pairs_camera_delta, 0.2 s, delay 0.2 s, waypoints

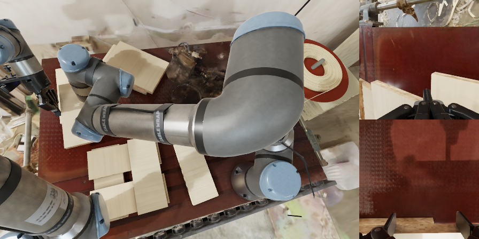R -360 -47 717, -27 38 88, 29 91 -30, 88. L -484 -25 677, 13 80 59, -31 -54 79, 0. Camera 747, 11 -34 -93

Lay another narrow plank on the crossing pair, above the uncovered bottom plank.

R: position x=+13 y=+29 z=-18 rotation rx=+0.4 ry=-1.6 rz=-1.2 | L: position x=+22 y=+26 z=-10 rotation rx=+0.6 ry=+0.4 rz=-0.8
